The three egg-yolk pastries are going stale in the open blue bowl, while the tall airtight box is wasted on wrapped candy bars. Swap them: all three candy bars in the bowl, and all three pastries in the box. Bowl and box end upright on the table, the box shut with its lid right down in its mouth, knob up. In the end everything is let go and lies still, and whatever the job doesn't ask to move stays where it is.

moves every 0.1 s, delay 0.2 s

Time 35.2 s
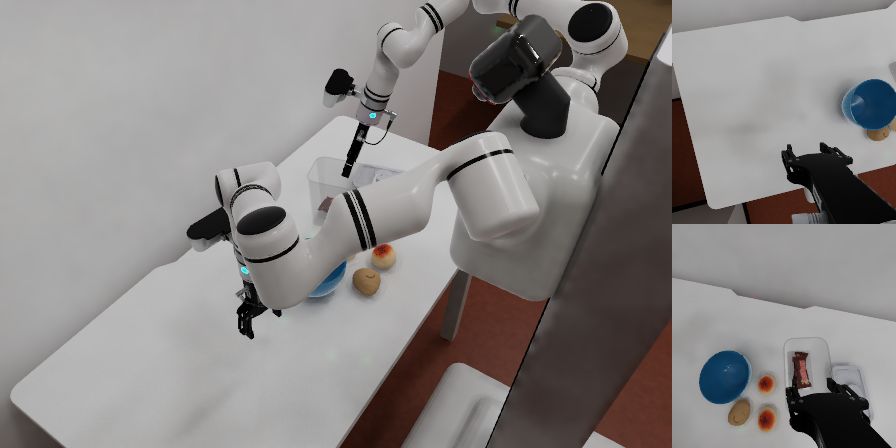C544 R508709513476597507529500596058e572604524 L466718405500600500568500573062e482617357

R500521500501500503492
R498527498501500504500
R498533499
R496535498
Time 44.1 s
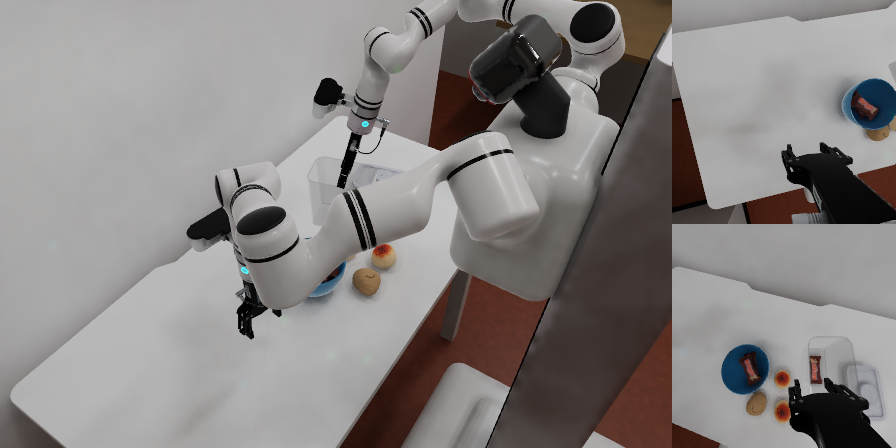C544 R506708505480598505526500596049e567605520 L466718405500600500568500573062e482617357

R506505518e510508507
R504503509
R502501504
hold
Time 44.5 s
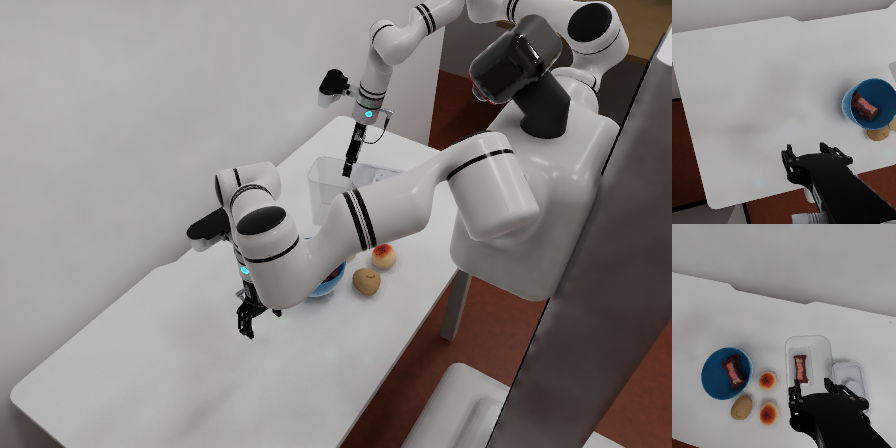C544 R509709512481598506529500596049e571607523 L466718405500600500568500573062e482617357

hold
R502507500500501501494
R502513500501501502494
R504522499501499502500
R503526498501499503500
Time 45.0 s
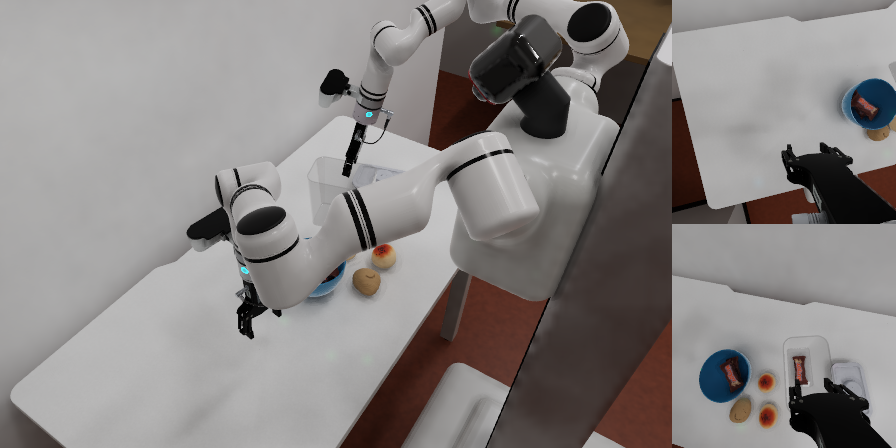C544 R509712513480598507531500595044e572609524 L466718405500600500568500573062e482617357

R502532499
R499535499
R496538499
R497539498
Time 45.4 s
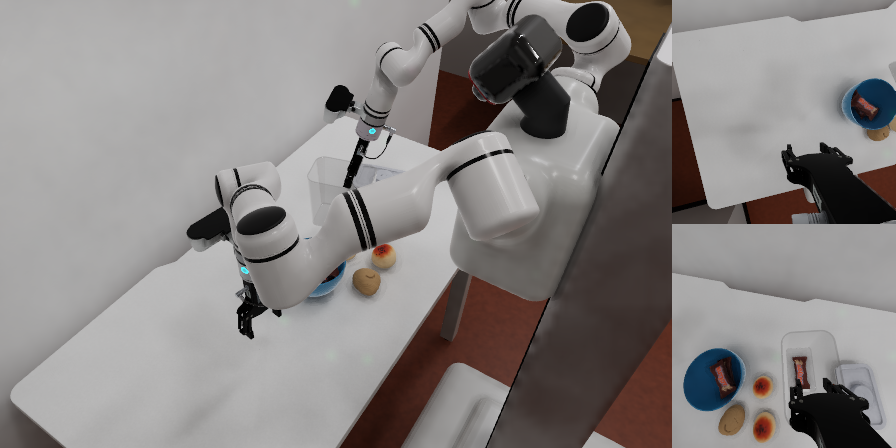C544 R509723513476597508530500595044e572616523 L466718405500600500568500573062e482617357

R497536498
R498533498
R498529498
R499527497
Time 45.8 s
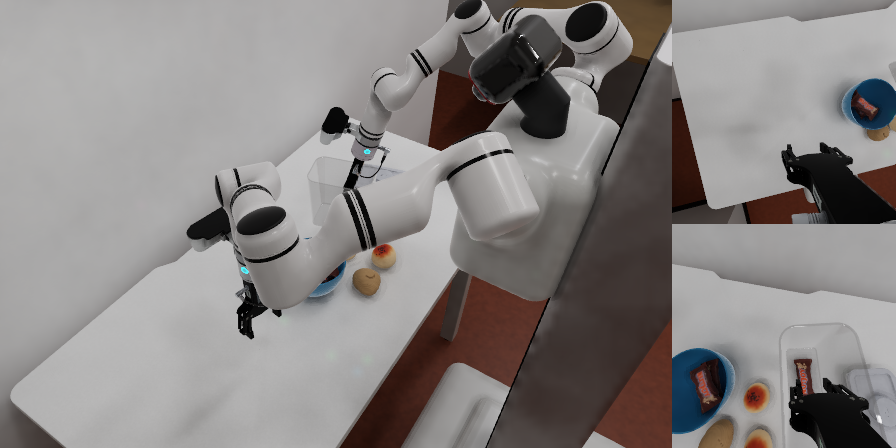C544 R506737514476597508530500595044e569626518 L466718405500600500568500573062e482617357

R499523498
R499521498
R499517498
R499514498
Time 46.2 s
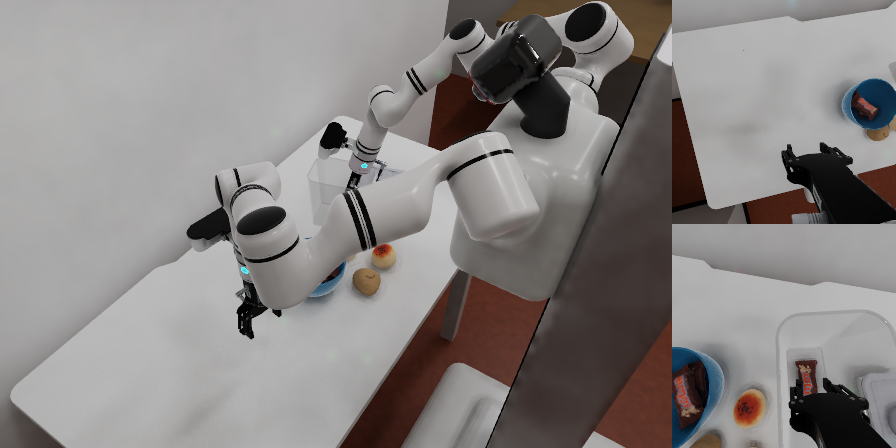C544 R506746515477597508530500595044e568633513 L466718405500600500568500573062e482617357

R500510498
R500508498
R500504499
R500502499
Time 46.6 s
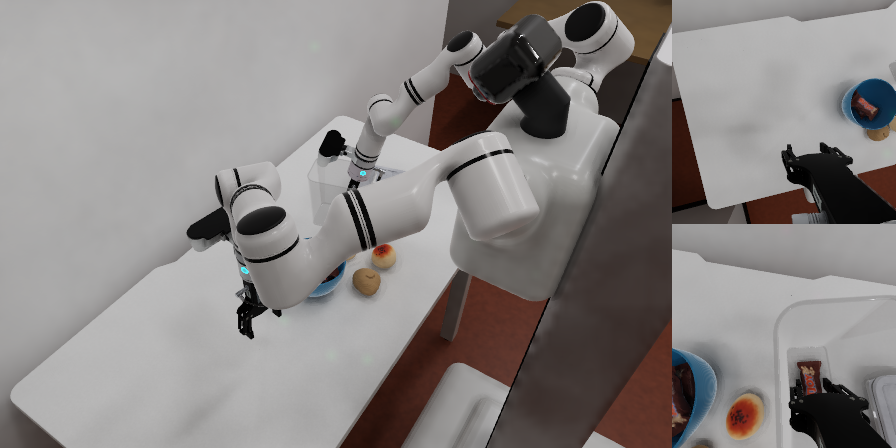C544 R505751514477597508530500595044e567637510 L466718405500600500568500573062e482617357

hold
hold
hold
hold
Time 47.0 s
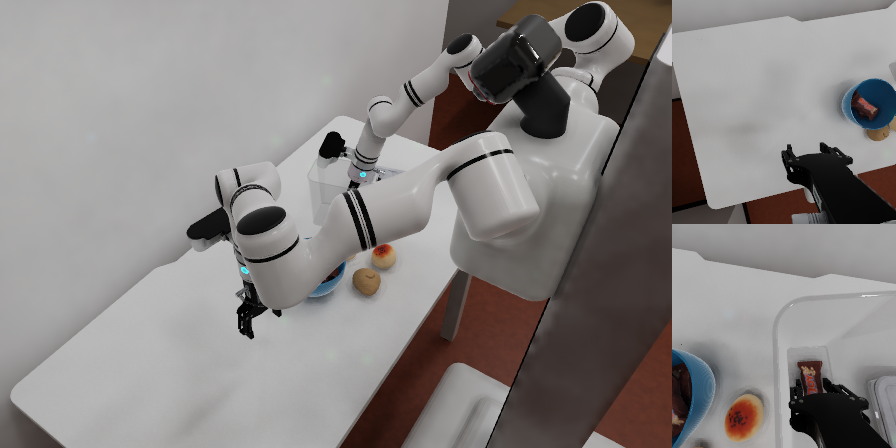C544 R505751514477597507530500595044e567637509 L466718405500600500568500573062e482617357

R500500499500500500460
R500500499500500500460
R500497500500500500467
R501495500500500500470
R501489502500499500470
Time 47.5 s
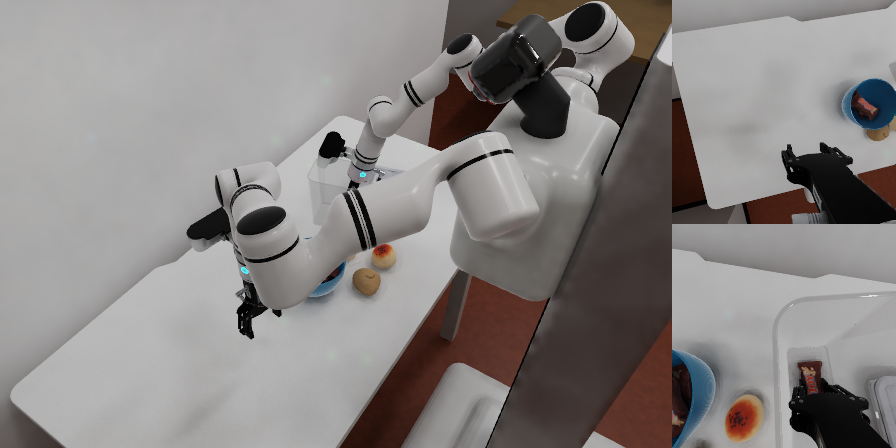C544 R505751514477597507530500595031e567637510 L466718405500600500568500573062e482617357

R501484503500499500470
R500476504
R500471504
R500467505
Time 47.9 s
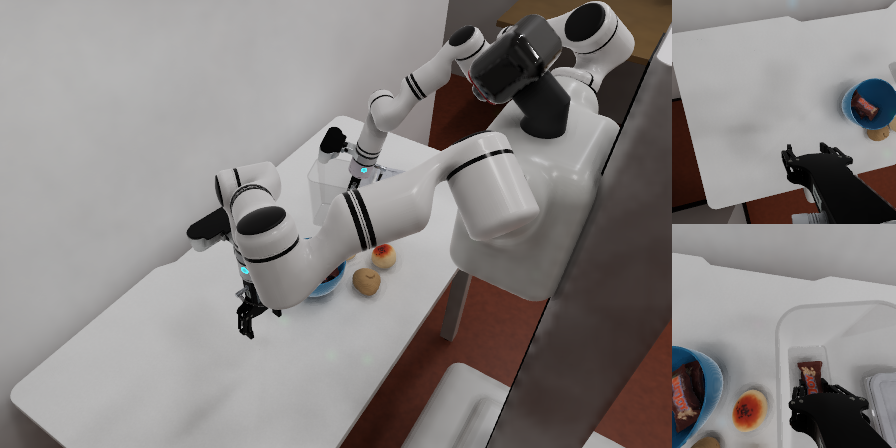C544 R506745513477597506530502595031e568632514 L466718405500600500568500573062e482617357

R500464505
R500458504
R499453504
R499446504
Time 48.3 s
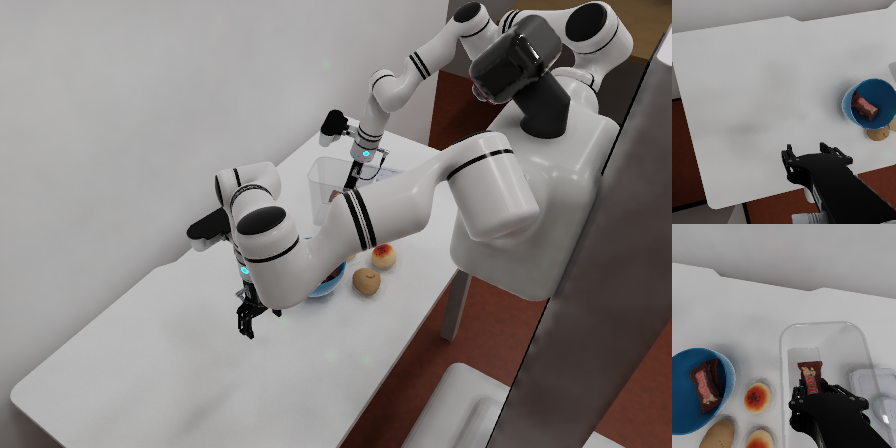C544 R507732513477597506530501595031e570622520 L466718405500600500568500573062e482617357

R499441504
R497455500502499501490
R496472497e502488502
R495484487501497500490e496497498
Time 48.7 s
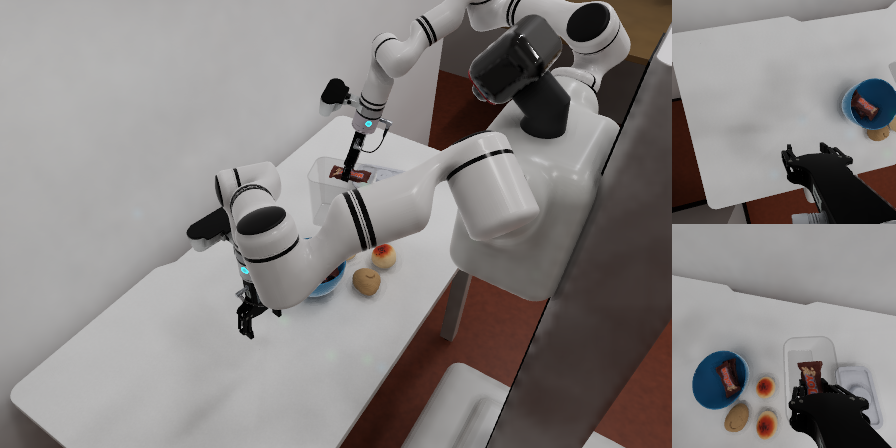C544 R507712513477597507530501595031e572611524 L466718405500600500568500573062e482617357

R493489482500497500490
R487497465500494499490
R481502451500492499490
R479511442500490499490
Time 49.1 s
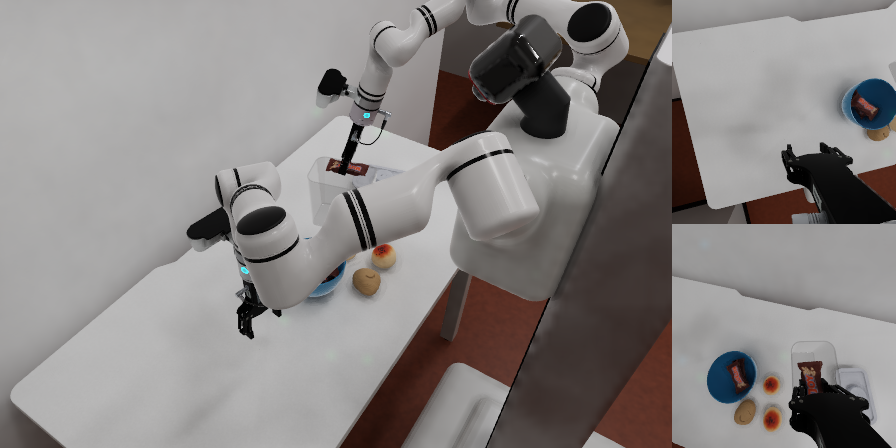C544 R504707506477597506526500597031e568609521 L466718405500600500568500573062e482617357

R480518443500489499490
R481523442500488499490
R481525443500488499490
R482528444500490499490
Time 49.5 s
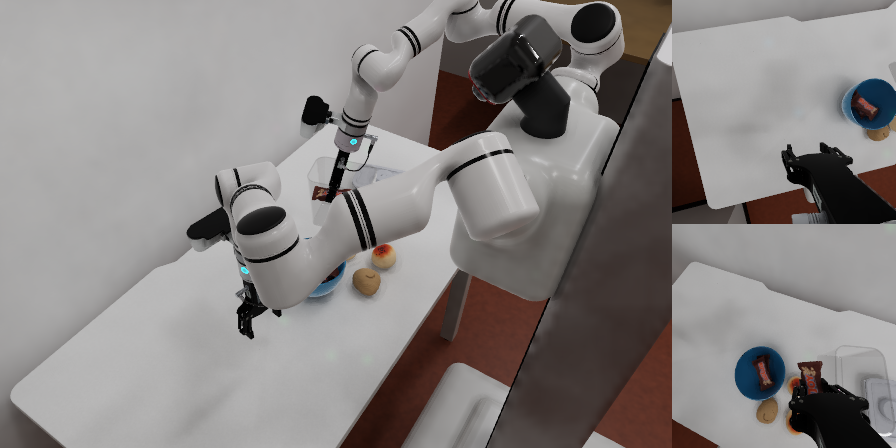C544 R495714483477597502512501599031e557614508 L466718405500600500568500573062e482617357

R483531445500491499490
R488527456500493499490
R492522467500496499490
R496513483
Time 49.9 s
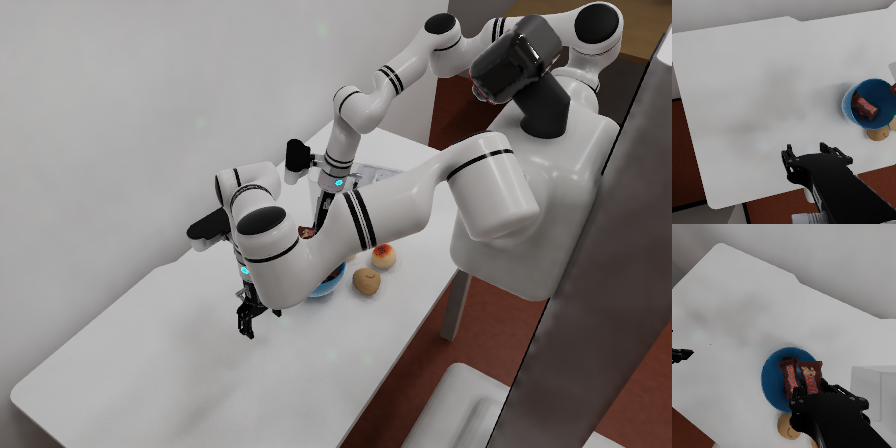C544 R489725464478598500500500600031e549622492 L466718405500600500568500573062e482617357

R499507490
R499502498
hold
hold
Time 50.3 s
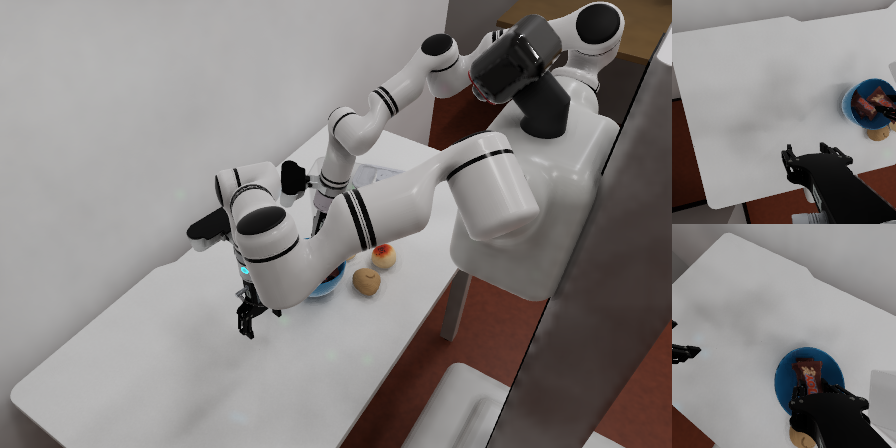C544 R488729460479598500498500600031e548626484 L466718405500600500568500573062e482617357

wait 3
R498504500
R498509500
R500514499500500499490
R501517498
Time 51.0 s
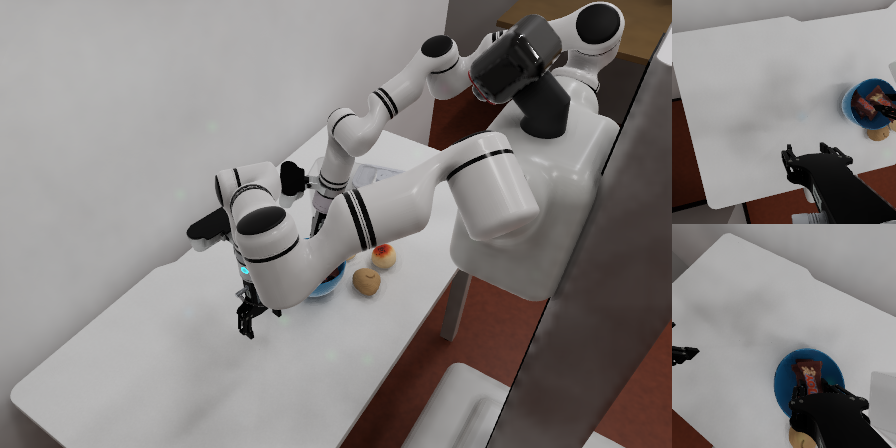C544 R487730460478598500498499600031e548627482 L466718405500600500568500573062e482617357

R501516498499500498490
R502514497
R502510498
R502506498
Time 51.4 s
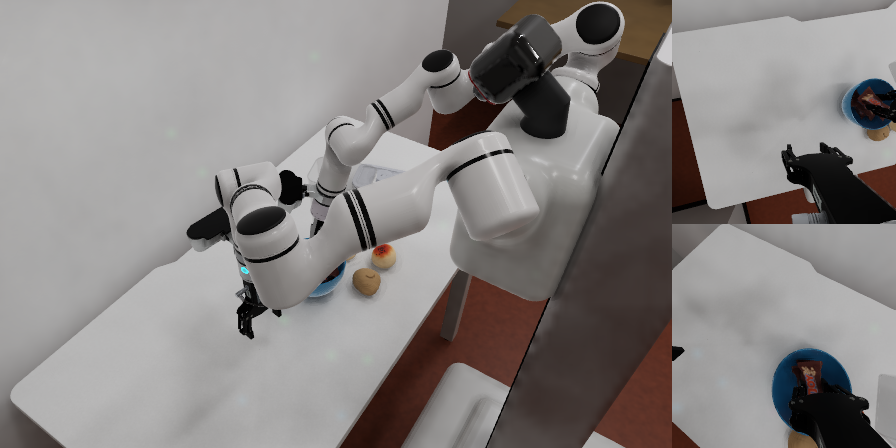C544 R487736460480598499497500600031e549631477 L466718405500600500568500573062e482617357

R500503500
hold
hold
hold
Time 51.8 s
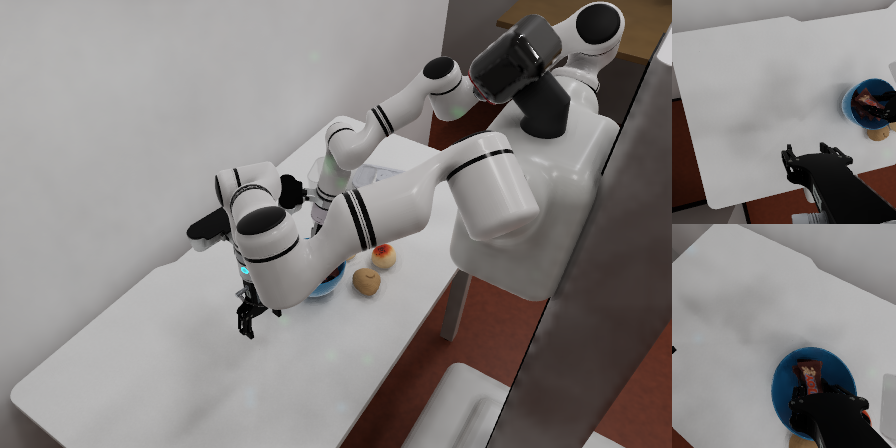C544 R487737460480598499497500600031e549632475 L466718405500600500568500573062e482617357

hold
hold
R500500499500500500532
R500500499500500500532
R501498500500500500527
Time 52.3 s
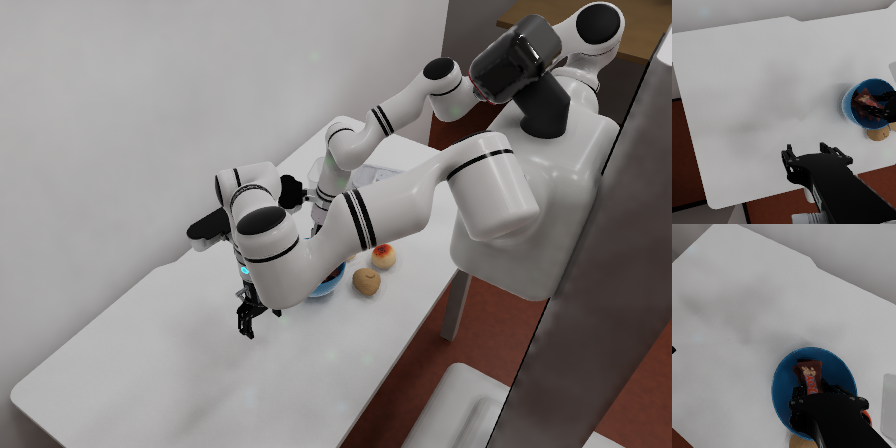C544 R487737460480598499497500600034e549632475 L466718405500600500568500573062e482617357

R501495501500500500509
R502489503
R502484503
R502477504
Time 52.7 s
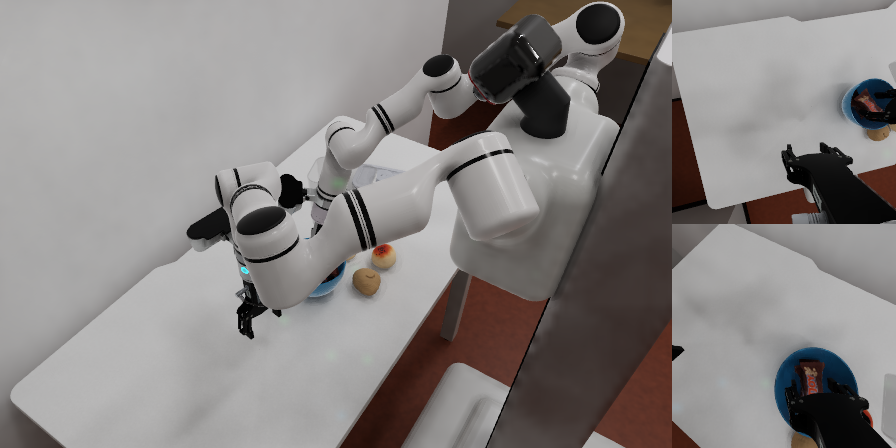C544 R487735459480598498497501600061e549630478 L466718405500600500568500573062e482617357

R503472505
R503474509502496499500
R505480513502494499500
R511488518502492498500
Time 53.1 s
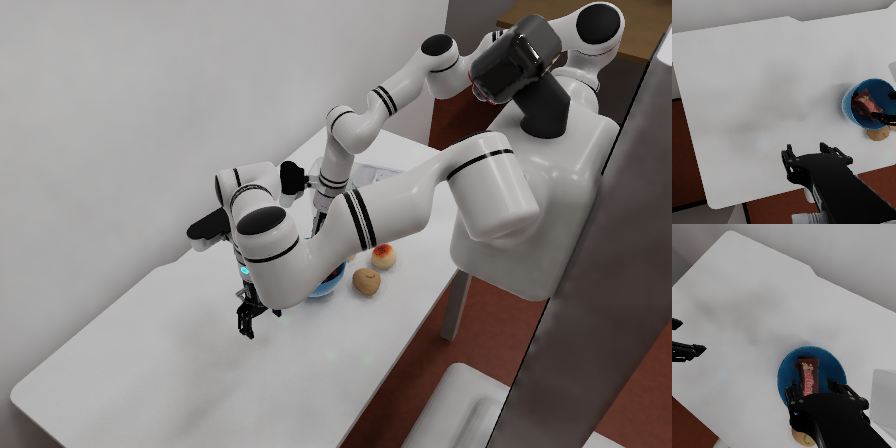C544 R489726460481598499495500600061e548625485 L466718405500600500568500573062e482617357

R517494524502490497500
R527506537503482495500
R534515546504475493500
R534526546504477493500
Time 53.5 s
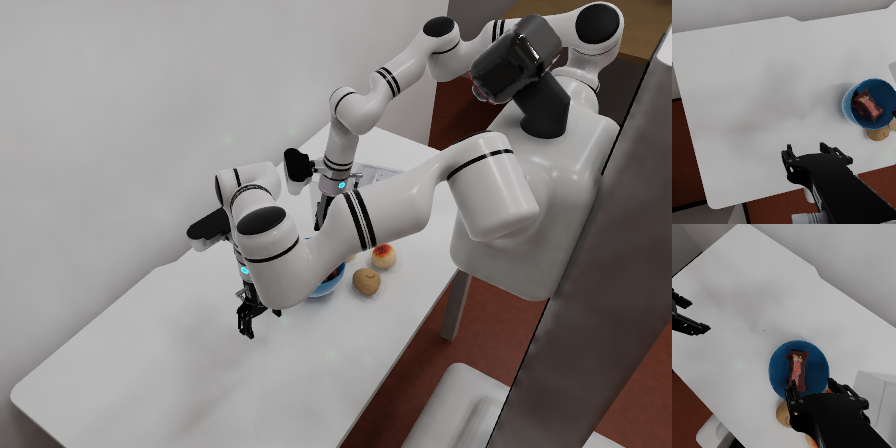C544 R495723467485599498474498597061e550622494 L466718405500600500568500573062e482617357

R530532539504480494500
R519527523502489496500
R510519511501496498500
R503512502
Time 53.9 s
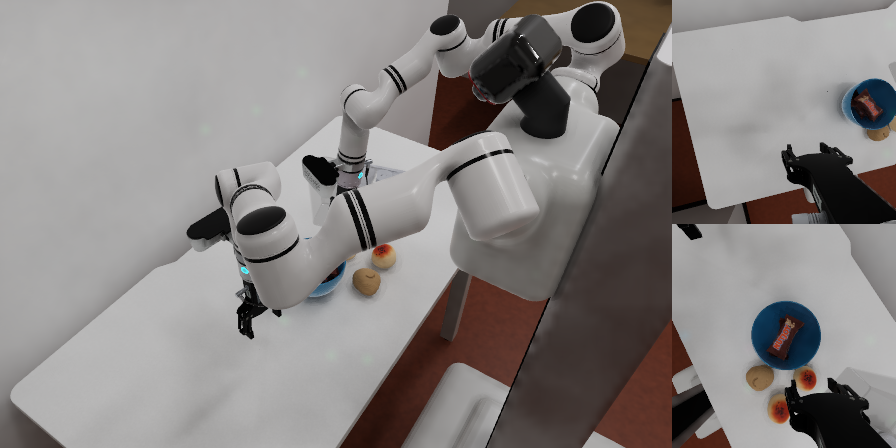C544 R505733483493600501448496585061e555626501 L466718405500600500568500573062e482617357

R503509501
R502504501
R502502501
R502501502
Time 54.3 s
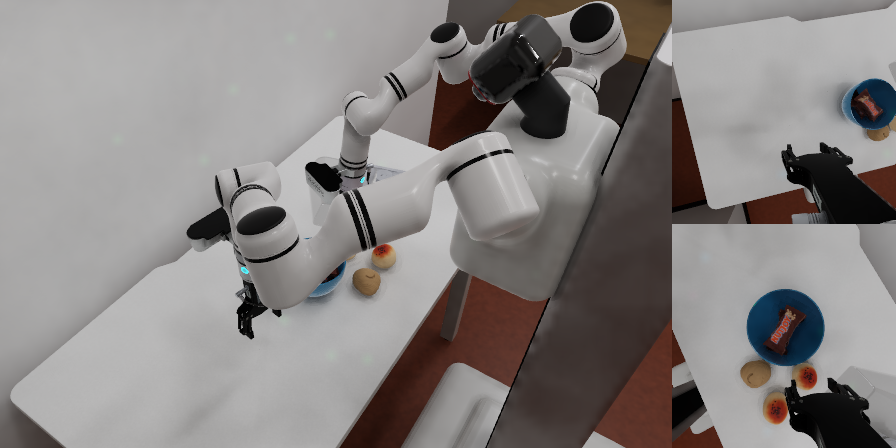C544 R506736483493600500447496584061e555628501 L466718405500600500568500573062e482617357

R502501502
R502501501
R502501501
hold
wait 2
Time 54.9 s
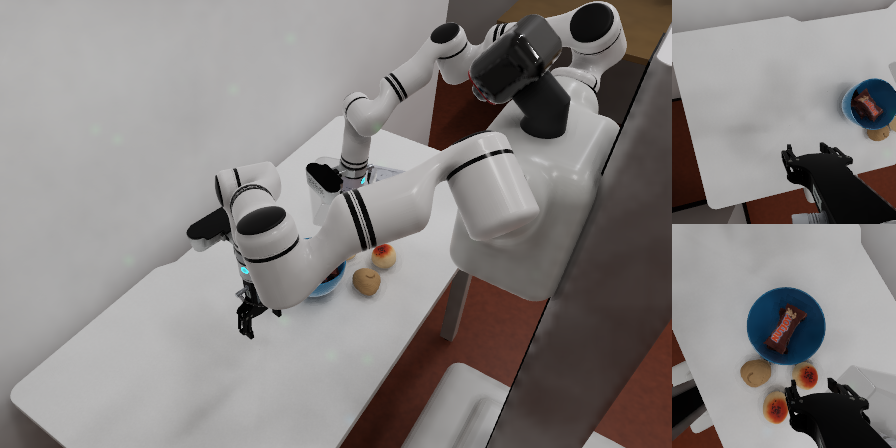C544 R506737483493600501446496584061e556629501 L466718405500600500568500573062e482617357

hold
R500505499500499500500
R500510498
R501515497
R502517497
R501519498
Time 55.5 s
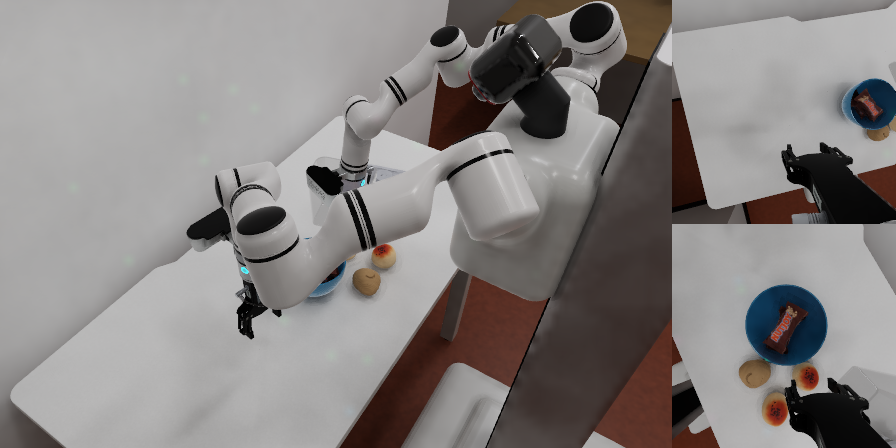C544 R506740483493600501446496584061e556631499 L466718405500600500568500573062e482617357

R500521498
R500518497
R500514496
R499509497
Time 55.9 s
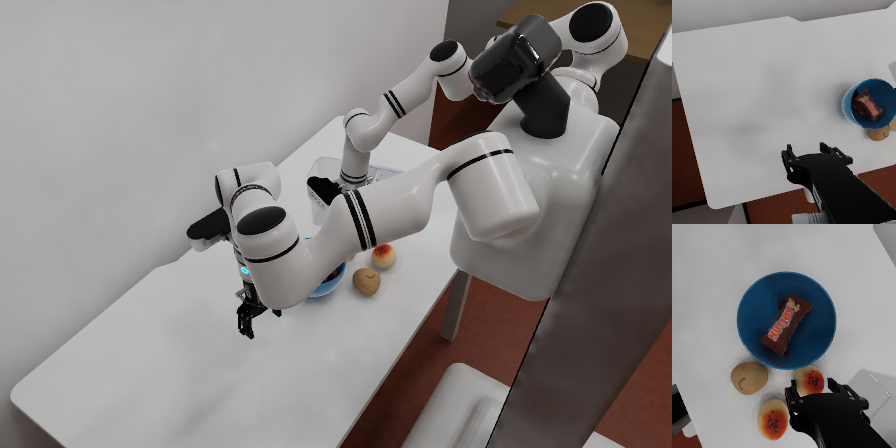C544 R506747484493600501445495584061e556635495 L466718405500600500568500573062e482617357

R500506497
R500503497
hold
hold
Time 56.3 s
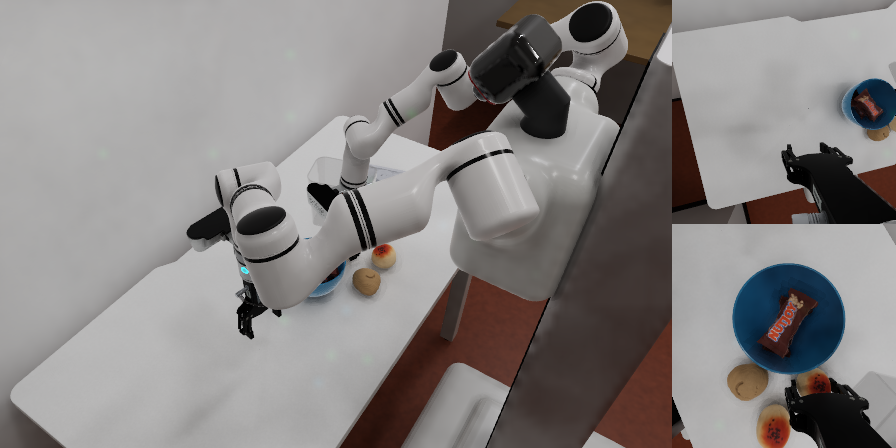C544 R506750483494600501446496584061e556637492 L466718405500600500568500573062e482617357

hold
R499500499499499500494
R500500499500499500494
R500500500500501500488
R500499500500499500488
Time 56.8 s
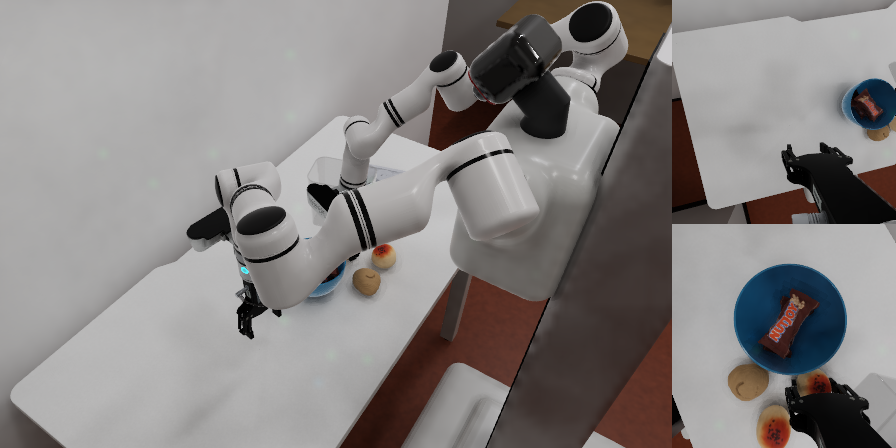C544 R506750483493600500446496584057e556638492 L466718405500600500568500573062e482617357

R500497501500500500488
R500495500500500500488
R500489501500500499494
R500484502500499499494
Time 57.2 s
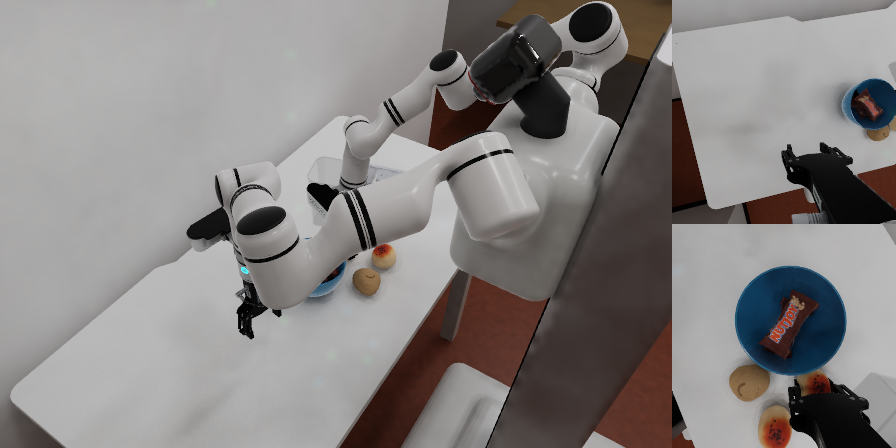C544 R506749482493600500446496584050e556636493 L466718405500600500568500573062e482617357

R498472501501500501494
R498463502501500502504
R497449508502499503500
R496439512503500504500
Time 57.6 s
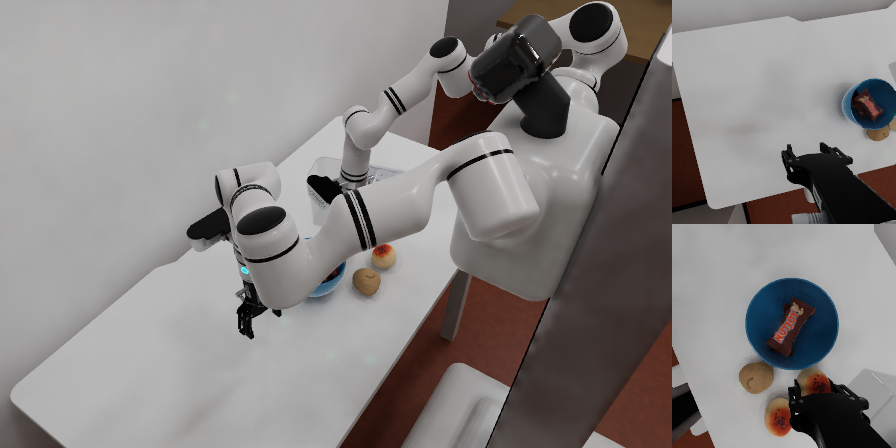C544 R507739481494600499446497584050e556629500 L466718405500600500568500573062e482617357

R494436518503499505500
R493437524504499505500
R494449532504501504500
R493458535503501504500
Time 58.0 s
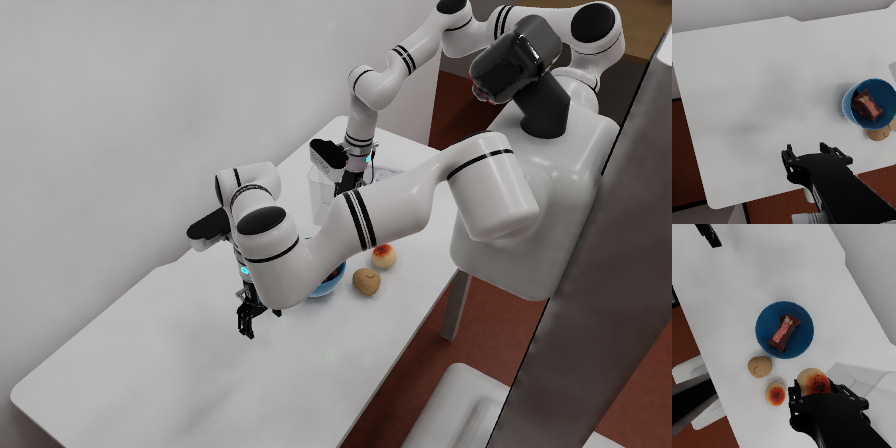C544 R506716487489599503446492584050e558615510 L466718405500600500568500573062e482617357

R495475543502501504500
R494486547502501504500e520498519
R497499547501502502500
R497506543501501502500
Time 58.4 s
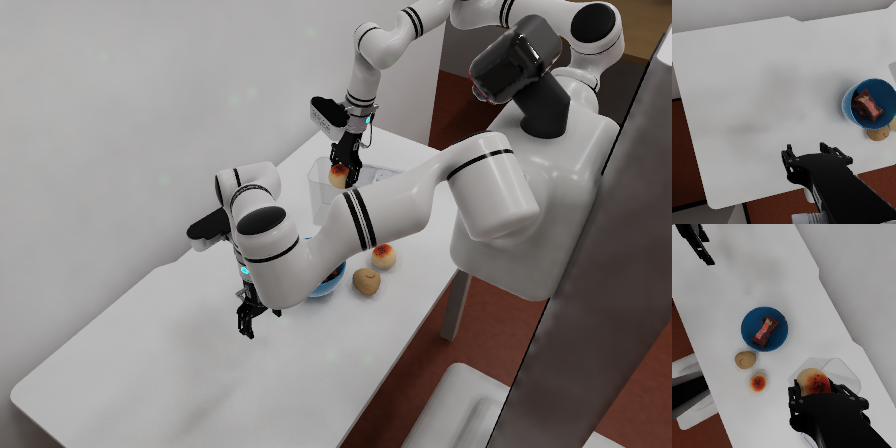C544 R503704502483598505446486583050e564608517 L466718405500600500568500573062e482617357

R498508529
R498505518
R498502507
hold
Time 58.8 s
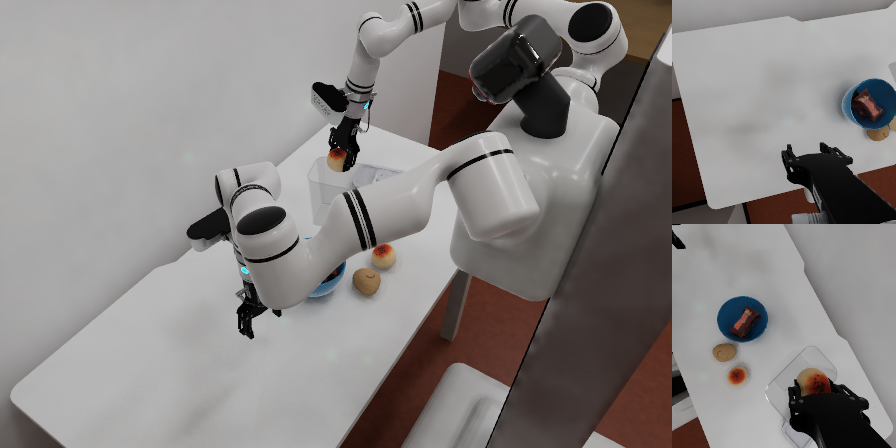C544 R502706515481598507446484583050e568610521 L466718405500600500568500573062e482617357

hold
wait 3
R499506499500501501500
R499512499501501502500
R500522499502500503500
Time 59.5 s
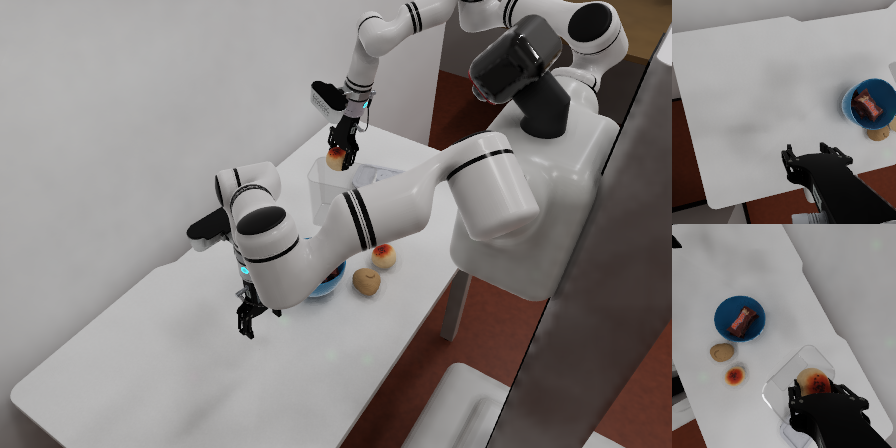C544 R501707515480598506448484584050e568611521 L466718405500600500568500573062e482617357

R499529498502500503500
R499534498
R497536499
R497538500
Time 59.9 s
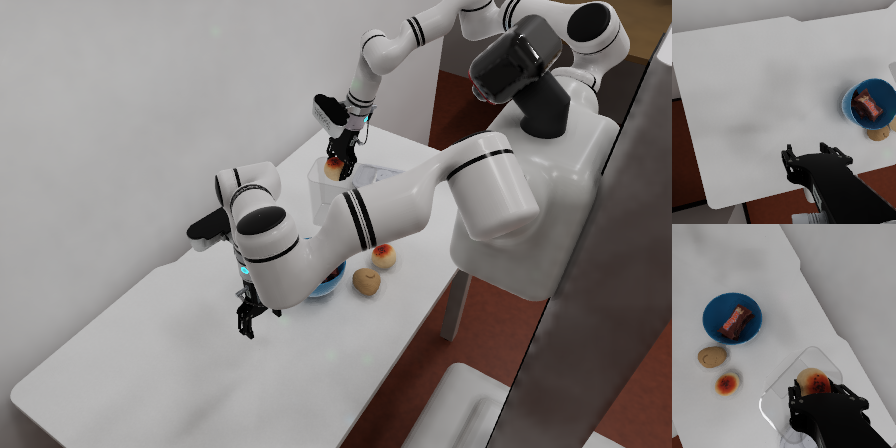C544 R500717515477597509449480584050e568617520 L466718405500600500568500573062e482617357

R498539499
R498535499
R498532499
R498528498
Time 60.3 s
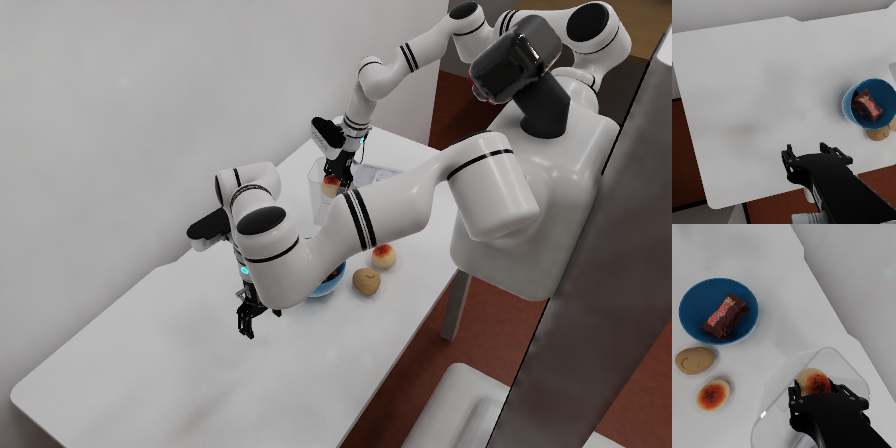C544 R498732516477597509449480583050e565626514 L466718405500600500568500573062e482617357

R499526497
R498521497
R499519498
R499516498
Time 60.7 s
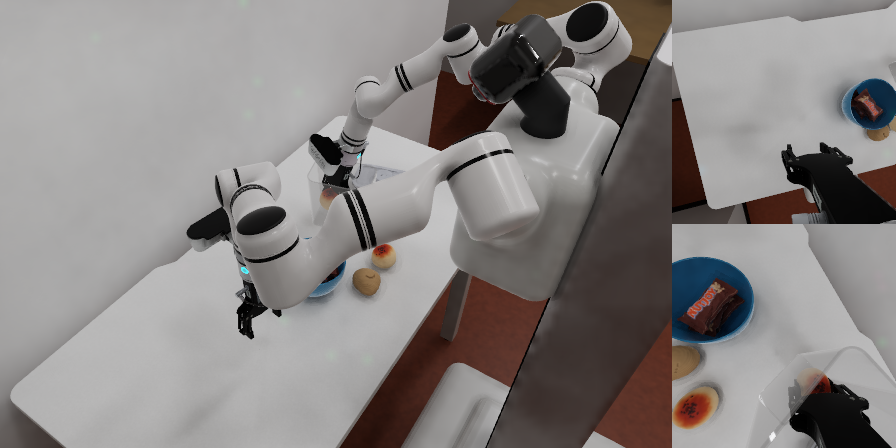C544 R497742517477597509448480583050e563634508 L466718405500600500568500573062e482617357

R499514498
R498510497
R498506497
R498502497e500503497
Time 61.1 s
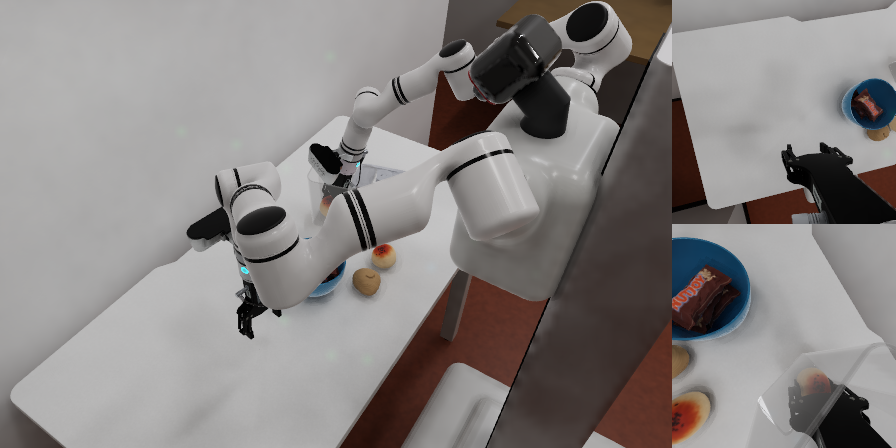C544 R498747517477597509449480584050e562638502 L466718405500600500568500573062e482617357

hold
hold
hold
hold
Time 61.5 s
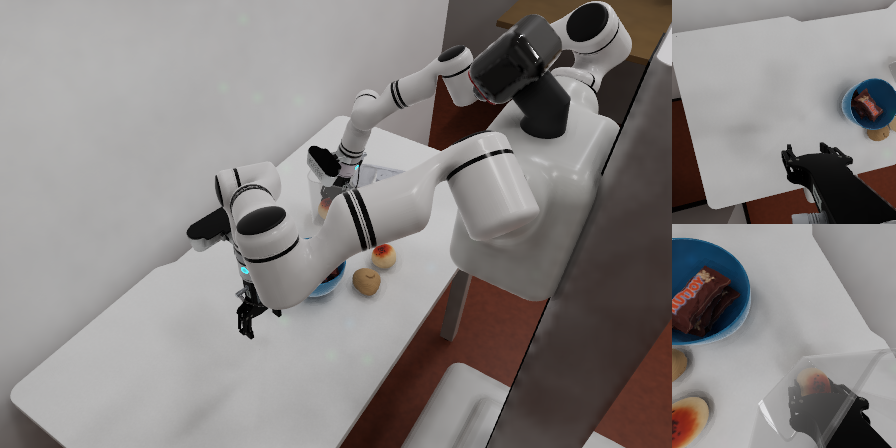C544 R497748516477597509449480584050e561639500 L466718405500600500568500573062e482617357

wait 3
R500500500500500501514
R500500500500500501513
R500497502500500500509
R500495501
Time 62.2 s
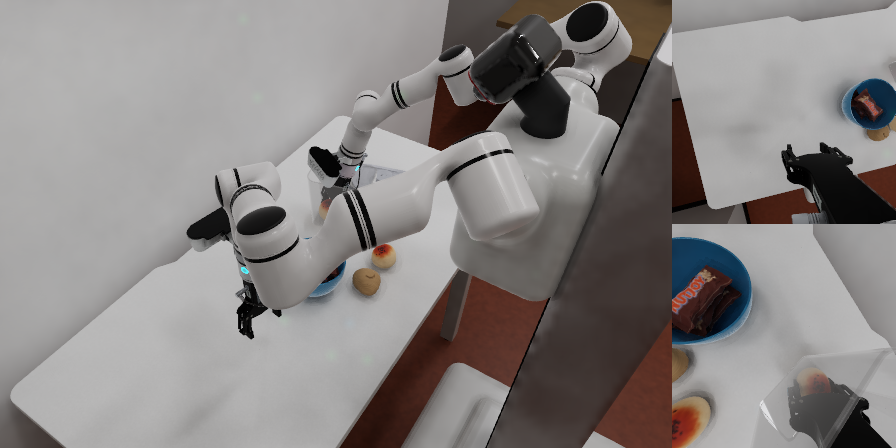C544 R497748516477597509449480584060e562639501 L466718405500600500568500573062e482617357

R500488500
R501483501
R504477504
R505472503
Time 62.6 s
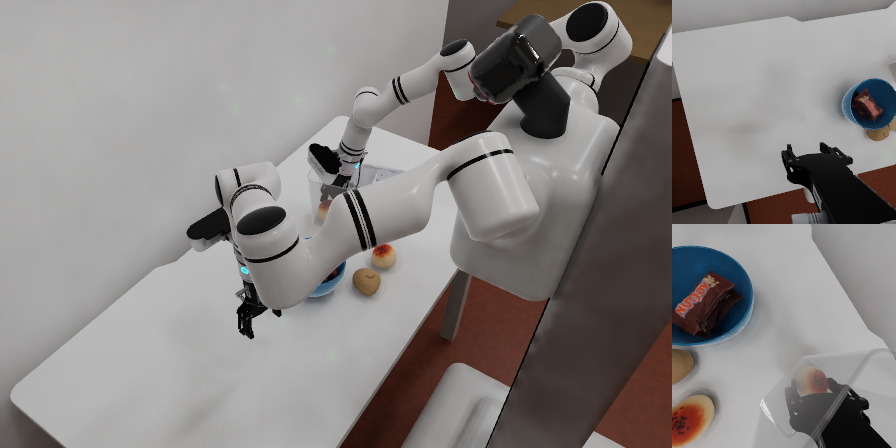C544 R497744515477597508449481584061e563636506 L466718405500600500568500573062e482617357

R506463502
R506456503
R506447503
R507440502
